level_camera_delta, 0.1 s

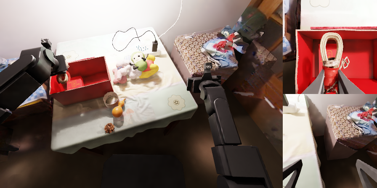R 300 512 388, 10 53 84, 99 -16 -2, 99. L -364 455 388, -12 90 42, 96 -1 29, 20. Base. Camera 621, 1 86 50, 100 -1 0

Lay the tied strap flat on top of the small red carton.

R500500500 L501518508503501501488
